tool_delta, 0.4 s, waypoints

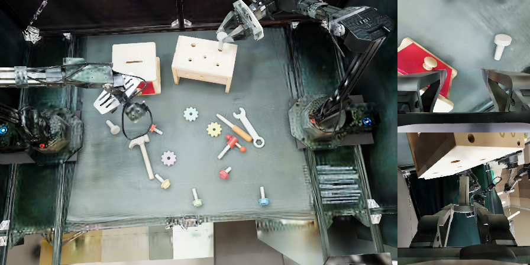R 79 791 562, -88 21 -43, 40 -20 -90, 31. L -250 884 376, -6 99 10, -71 2 -70, 51. Camera 995, 0 96 29, 100 0 0

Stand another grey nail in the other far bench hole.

R509494499500499503469 L500503502499499500499
